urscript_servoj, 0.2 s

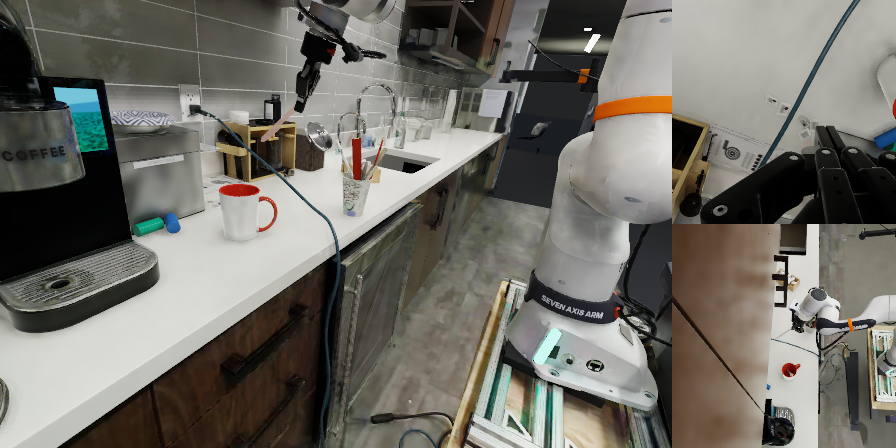R joints 13 -1 -19 -110 7 128 -33, 639 -46 489, 29 5 -96, -39 92 -6, 3. Camera 91 629 554, 47 -78 -40, -83 -55 9
servoj([0.2307, -0.0133, -0.3285, -1.9137, 0.1157, 2.2347, -0.5702])
rq_move(248)

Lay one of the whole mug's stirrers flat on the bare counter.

servoj([0.2020, -0.0661, -0.3571, -1.9941, 0.1674, 2.3260, -0.6272])
rq_move(255)
